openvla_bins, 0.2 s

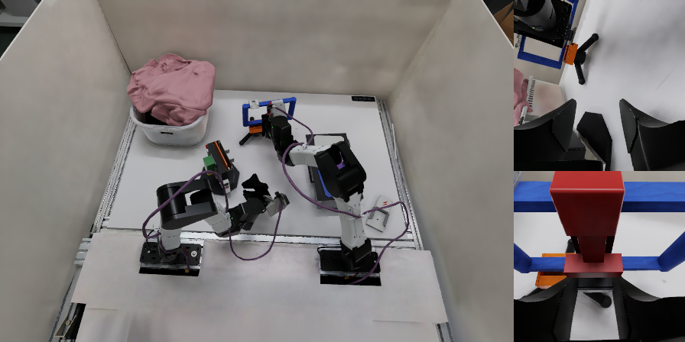R 52 -201 1129, -20 -72 67, 98 -17 12, 40. L 7 42 1016, 41 -68 61, 40 74 55, 58. Camera 988, 2 -48 -87

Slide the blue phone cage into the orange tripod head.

128 128 128 128 128 128 69 128 128 128 128 128 128 174
